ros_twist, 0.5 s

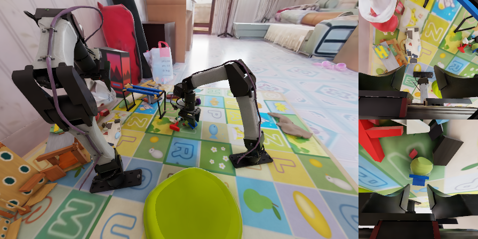R 266 -97 45, -4 -3 -100, 75 -66 -1, 50. L 270 356 300, 45 2 -89, 3 -100 -1, 87. Camera -300 100 550, 76 -14 -63, -17 -98 0

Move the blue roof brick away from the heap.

right_twist: {linear: {x: 0.000, y: 0.001, z: 0.000}, angular: {x: 0.00, y: 0.00, z: 0.00}}
right_gripper: {position: 0.048}
left_twist: {linear: {x: 0.000, y: 0.000, z: 0.000}, angular: {x: 0.00, y: 0.00, z: 0.00}}
left_gripper: {position: 0.087}
